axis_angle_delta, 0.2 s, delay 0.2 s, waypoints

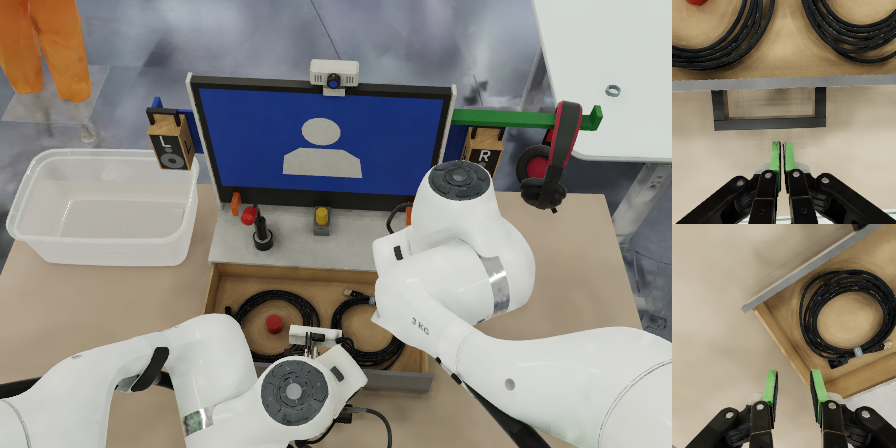R 469 -179 142, 1 0 -100, 52 85 0, 29. L 331 -5 51, 26 0 -97, -4 -100 -1, 2. Camera 24 -54 1009, 58 2 -82, 3 -100 0

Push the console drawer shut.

right position: -2.1 -4.1 1.0; rotation: 0.83 0.49 0.28 0.5; gripper: 2.9
left position: 2.6 0.0 -0.5; rotation: -0.23 -0.59 -0.77 3.2; gripper: 0.1
